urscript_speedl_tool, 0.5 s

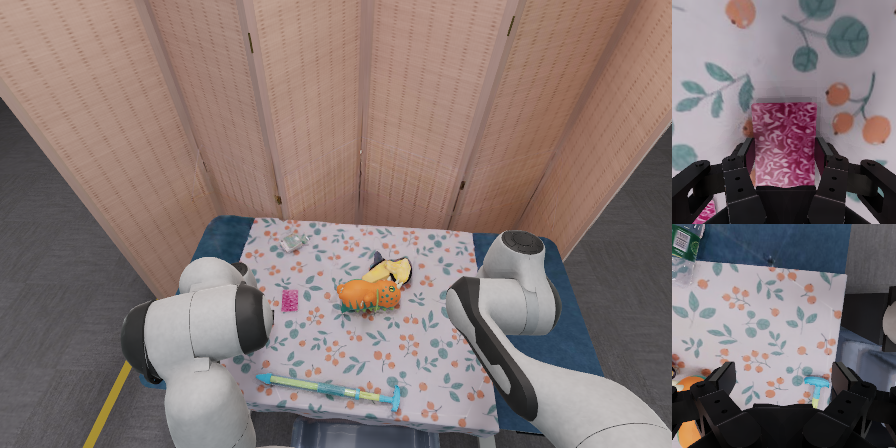R 316 833 390, 0 100 -2, -5 -2 -100, 85. L -287 1113 528, 0 100 0, -100 0 -4, 53. Camera 1134, -2 75 66, 100 2 0

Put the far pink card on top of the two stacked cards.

speedl(in_tool([0.000, 0.000, 0.000, 0.00, 0.00, 0.00]), a=5) # right
rq_move(0) # right
speedl(in_tool([-0.001, -0.001, -0.008, 0.00, 0.00, 0.00]), a=5) # left
rq_move(47) # left
